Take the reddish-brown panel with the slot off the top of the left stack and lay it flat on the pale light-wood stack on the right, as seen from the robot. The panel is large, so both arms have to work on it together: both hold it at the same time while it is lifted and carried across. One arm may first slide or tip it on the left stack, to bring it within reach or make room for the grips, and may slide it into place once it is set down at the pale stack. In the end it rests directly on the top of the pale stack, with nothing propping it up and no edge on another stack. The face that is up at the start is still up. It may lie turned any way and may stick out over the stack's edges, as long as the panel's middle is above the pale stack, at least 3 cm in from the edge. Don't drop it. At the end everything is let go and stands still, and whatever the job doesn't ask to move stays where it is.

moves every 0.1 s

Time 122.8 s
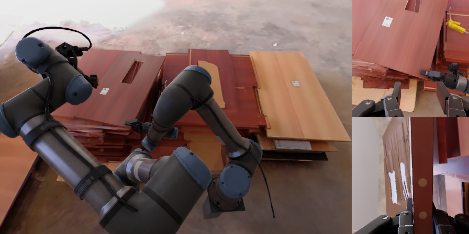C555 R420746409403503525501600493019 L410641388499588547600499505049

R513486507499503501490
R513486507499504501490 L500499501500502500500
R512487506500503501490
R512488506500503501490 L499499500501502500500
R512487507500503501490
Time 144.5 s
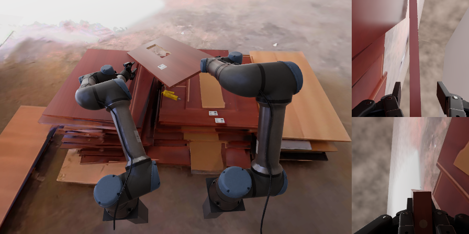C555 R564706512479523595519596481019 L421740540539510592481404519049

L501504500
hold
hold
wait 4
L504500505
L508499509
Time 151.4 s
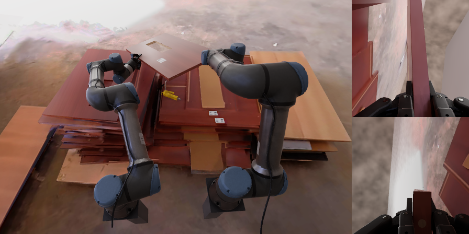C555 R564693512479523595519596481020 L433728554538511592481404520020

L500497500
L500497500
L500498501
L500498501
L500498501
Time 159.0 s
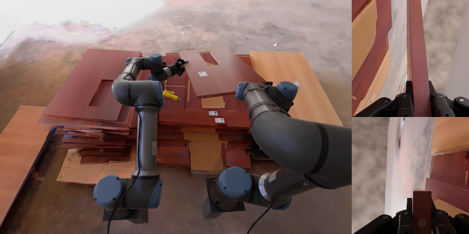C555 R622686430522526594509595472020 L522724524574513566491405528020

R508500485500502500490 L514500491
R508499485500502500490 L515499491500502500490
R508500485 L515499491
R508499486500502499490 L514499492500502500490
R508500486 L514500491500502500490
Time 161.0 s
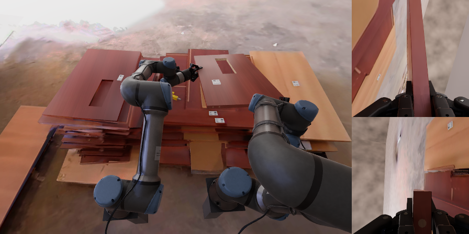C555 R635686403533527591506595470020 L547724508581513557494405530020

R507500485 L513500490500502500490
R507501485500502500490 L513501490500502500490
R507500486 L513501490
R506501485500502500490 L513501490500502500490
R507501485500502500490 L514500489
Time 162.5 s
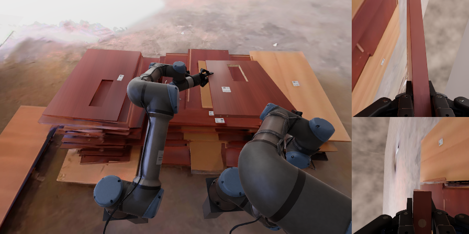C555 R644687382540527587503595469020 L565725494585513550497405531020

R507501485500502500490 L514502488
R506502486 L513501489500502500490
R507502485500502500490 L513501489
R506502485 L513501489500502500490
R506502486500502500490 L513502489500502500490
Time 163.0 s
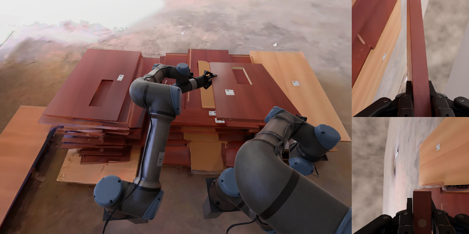C555 R646687376543527586502595469020 L570726489587513548497405531020

R506501485 L513502489
R506502486500502500490 L512502489500502500490
R506502485 L513503488
R505502486500502500490 L512502490500502500490
R506502485 L513502489
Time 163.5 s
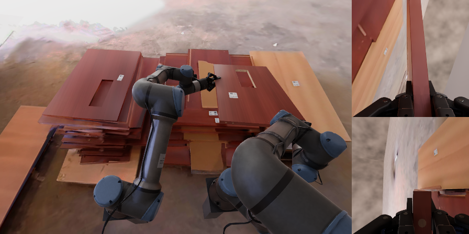C555 R649688369545527585501595469020 L576727484588513545498405531020

R506502486500502500490 L513501489500502500490
R507502485 L513502489
R506501486500502500490 L512502489500502500490
R506502485 L513503488
R506502486500502500490 L512502489500502500490
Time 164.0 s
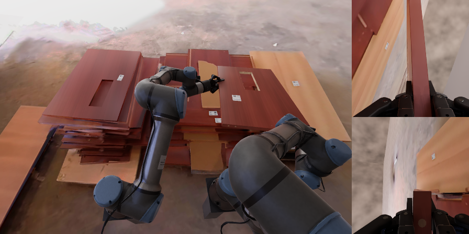C555 R651689362547527584500595469020 L582728479589513543499405531020

R506502485 L513503488
R506501487500502499490 L512502489500502500490
R506502486 L513503489
R506502486500502500490 L512502489500502500490
R506502485 L513503488
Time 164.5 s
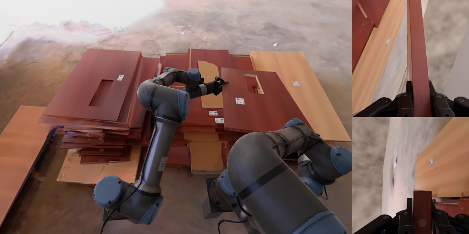C555 R654689355550527582500595469020 L587728475590513541500405531020

R506502486500502500490 L512504488499502500490
R506502486 L512505488
R506502486500502500490 L512504489500502500490
R506503486 L513505488
R506503486500502500490 L512505488500502500490
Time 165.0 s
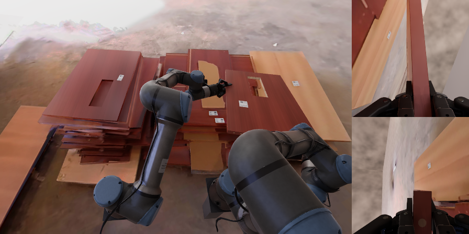C555 R656690349552527581499595469020 L593729470591513538501405531021

R506503486 L513506488
R505502486 L512506488499502500490
R506502486500501500490 L512507487
R505502486500502500490 L512507487499502501490
R506502486 L512507487
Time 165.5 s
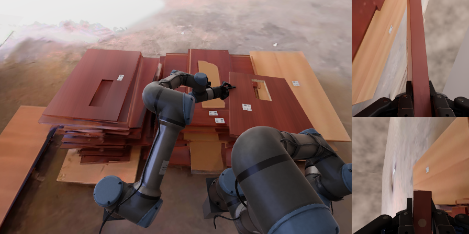C555 R658691343554527580498595469020 L598730465592513536501405531020

R505503486 L513506488500502500490
R505503486500501500490 L512507488500502500490
R505503487 L512506488
R506502486500502500490 L512507487499502500490
R506502486 L512507488
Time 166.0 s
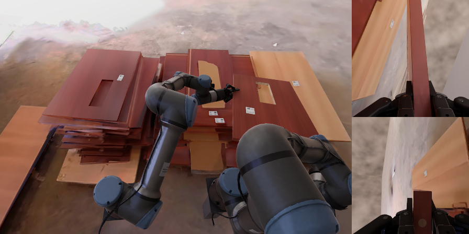C555 R661693335556527578497595469020 L604731460593513534502405531020

R505502486500502500490 L512507488499502500490
R506503486 L512506488
R505504486500502500490 L512507488500502501490
R505503486 L512507487
R505503486500502500490 L512507488500502500490
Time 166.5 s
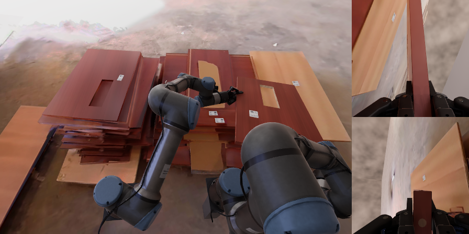C555 R663694329558527577497595469020 L609732455594513531503405531020

R505503486 L512507487499502500490
R505503486500502501490 L512507488
R505503487 L512506488499502500490
R505504487500502500490 L511507488
R504504487 L512506488500502500490
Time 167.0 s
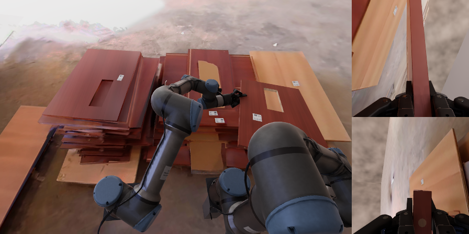C555 R665695323560528575495595469020 L614734450595513529504405531020

R504504486 L512506488
R504504486500501500490 L512507487500502501490
R504503486 L511507487
R504503487500502501490 L512508488499502501490
R505503486 L512507487
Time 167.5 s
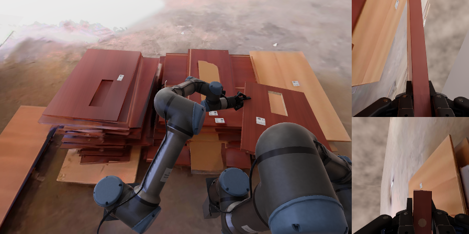C555 R667696317562527574495595469020 L619735445595514526505405531020

R504504487500502501490 L511508488499502500490
R505504486 L511507487
R504504487 L511507488500502500490
R505504486500501500490 L512506488
R504504487 L512506488500502500490
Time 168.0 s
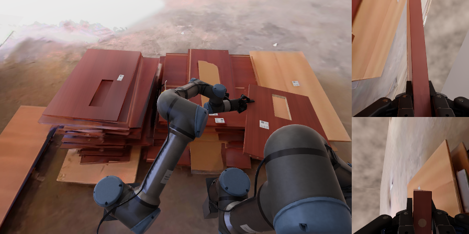C555 R669698310564528572494595469020 L625737439596514524506405531020

R504503487500502500490 L512507488
R505503486 L512507487499502500490
R504504486500502500490 L512507488
R505504486 L512507488500502500490
R504504487500502500490 L511507488
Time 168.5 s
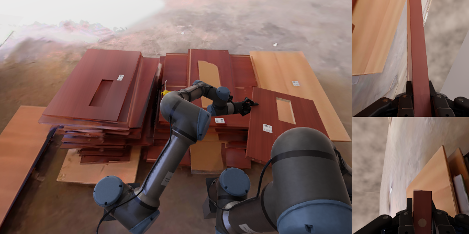C555 R671699303566528570493595469020 L630738434597513521506405531020

R504504487 L511507488500502501490
R504504487500502501490 L511507488
R504504487 L512508487499502501490
R504504487500502501490 L511508488
R503505487 L511507488499502500490
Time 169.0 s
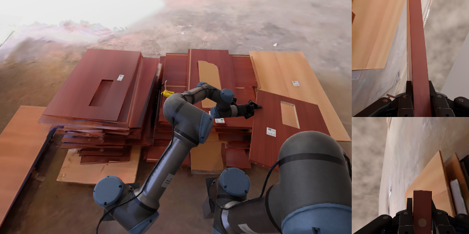C555 R673700298567528568492595469020 L635740429597514519508405531020

R504504487 L511507488
R504504487500501500490 L511507487500502500490
R504504487 L511508488
R503505487501502500490 L511508488500502500490
R504505487 L512507488
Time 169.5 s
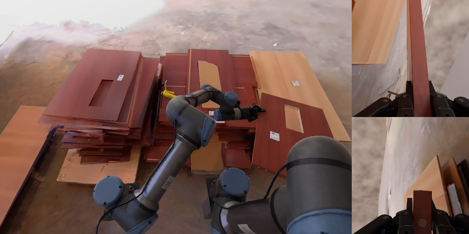C555 R675702291569528566492595469020 L641742423598514516508405531020

R503505488501502500490 L511507489500502500490
R504505487 L511508488
R504505487500501500490 L511508488499502501490
R504505487500501501490 L511509487
R503505488 L510508488499502500490
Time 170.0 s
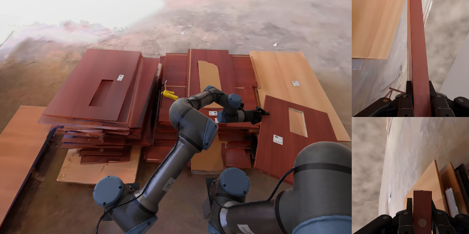C555 R677704285571528565491595469020 L646743418598514513509405531020

R503506487500502501490 L510509488
R503506488 L511508489500502500490
R504507488 L511509489
R504507487500501500490 L511509488
R503506487 L510510488500501500490
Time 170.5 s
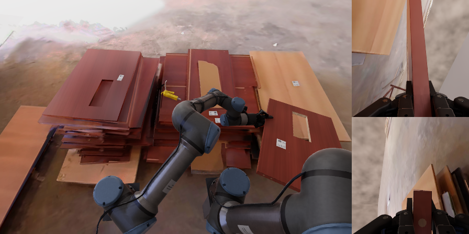C555 R678707279572528563490595469020 L650746413598514511510405530020

R503506488501502500490 L511509488500502500490
R504506488 L511509488
R503506488501502500490 L510509489
R503507488 L510511488499502501490
R503508489500501500490 L510511489
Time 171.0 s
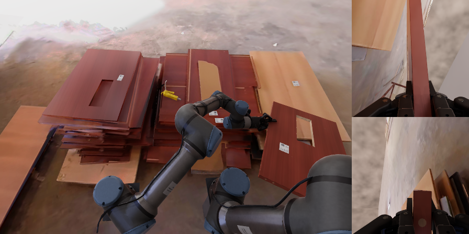C555 R680709274574528561489595470020 L655748408599514509511405530020

R504509489500501500490 L510512489
R503509489 L509512489500501500490
R503509488500502501490 L510511489
R503509488 L510511489500502500490
R503509488 L510511489
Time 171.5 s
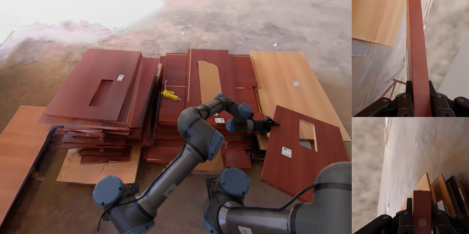C555 R681713268575529559488595470020 L660752403599514506511405530021

R503509489500501500490 L509512489
R502510491 L507514491500501501490
R502513493 L506516493
R502515493501501500490 L506517493
R502514493 L505518493499501500490
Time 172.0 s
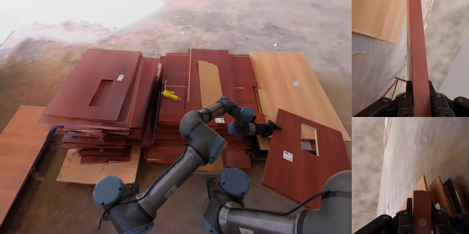C555 R683718264576528558488595470020 L663757399599514505512405529020

R501514493 L506517493
R501515493500501501490 L506517493
R502515493 L506517493
R502514494 L506516494500501500490
R501514496 L503516496
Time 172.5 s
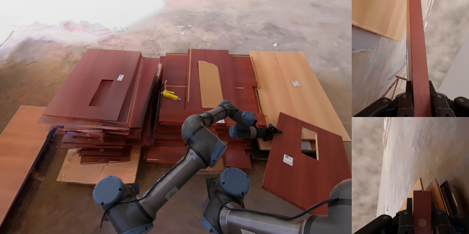C555 R684724261577529557487594470020 L666763396599514503512405530021

R500513499 L501515499
R499512500 L499515499
R499512500 L500514500
R499511500 L499513500
R499510501 L499512500
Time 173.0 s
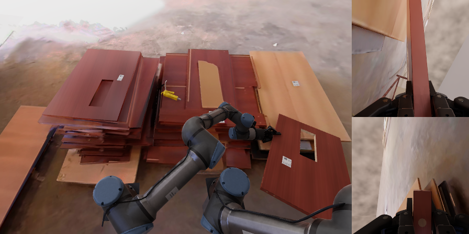C555 R684728261577529557487594470020 L666768396599514503513405530020

R499509501 L499511501
R499508501 L499510501
R499508500 L499509501
R499507500 L499509500
R499507501 L499509500
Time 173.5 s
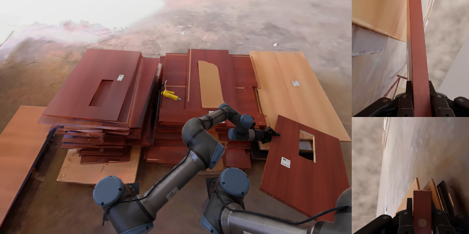C555 R684731261577529557487594470020 L666771396599514503513405530020

R499506501 L500508501
R499506501 L499507501
R499505501 L499507501
R499505501 L499507500
R499504500 L499507500
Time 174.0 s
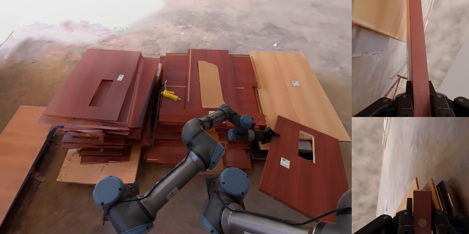C555 R684733261577529557487594470020 L666773396599514503512405530020

R500505500 L499507500
R500504501 L499506500
R500504501 L499506500
R499504501 L499506501
R499505500 L499507500
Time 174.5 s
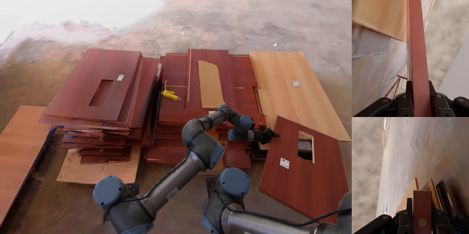C555 R684734261577529557487594470020 L666774396599514503513405530020

R499505500 L499506500
R499504500 L499506500
R499504501 L500506500
R499504501 L500506500
R499503501 L499505501
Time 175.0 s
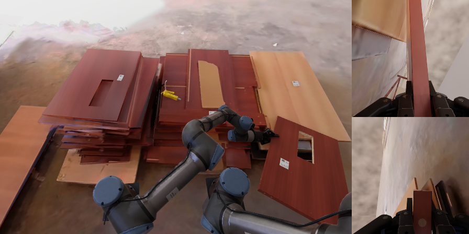C555 R684735261577529557487594470020 L667775396599514503512405530020

R499502501 L499505500
R499502501 L499505500
R499502501 L499504500
L498504500
L498504500
L498504500
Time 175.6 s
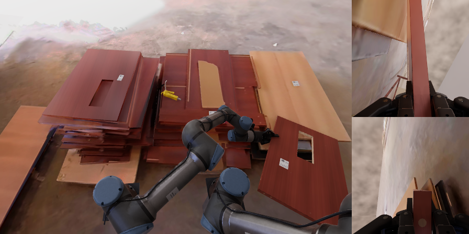C555 R684736261577529557487595470019 L667775396599514503512405529020

L499504500
L499504500
L499504499
L499504499
L499504499
L499503499
L499503499
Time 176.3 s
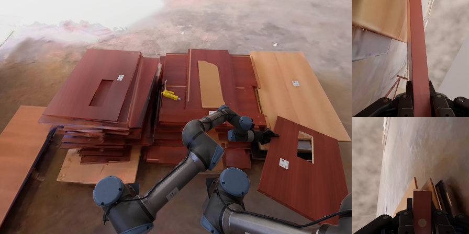C555 R683736261577529557487595470019 L667775396599514503512405529020

L499504499500500501525
L499503499500500501525
L499504499500500501525
L498506499499500501518
L497508498499500501506
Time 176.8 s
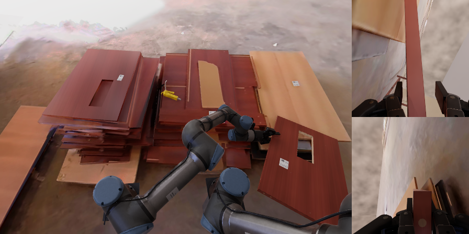C555 R683736261577529557487595470019 L667774397599513503512405528045

L497509498
L497510498
L498507499
L497509498
L496511497
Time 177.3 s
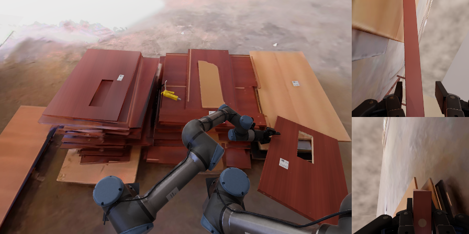C555 R683736261577529557487595470019 L667774397599513503512405528045

L496510498
L497509498
R501499500 L492507498
R501499500 L486506498
R501498501500500499490 L481506498
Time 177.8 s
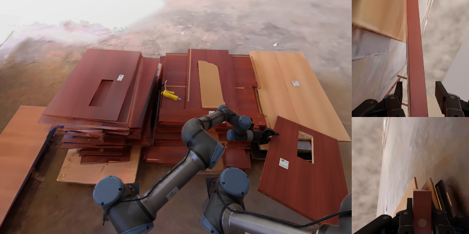C555 R683736261577529557487595470019 L665774396599513503512405529045

R501498501 L481504498
R501497501 L481505498
R501496501499500498490 L481505498
R501496501 L481505498
R501497501 L481505497
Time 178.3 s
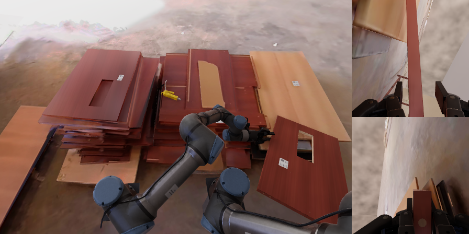C555 R683736262577528557488595470019 L657773396599513503512405529045

R501497502 L480505497
R501498503 L481505498
R501498503 L481505498
R502498503 L481505498
R502497503 L481504497
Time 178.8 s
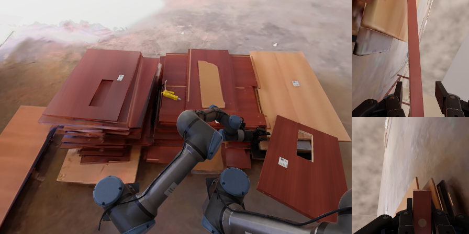C555 R683735263577528557488595470019 L650772396599513503512405529045

R502497503 L481504497
R501498503 L481504497
R501498503 L480505498
R501498504 L481503498
R502498504 L482502498
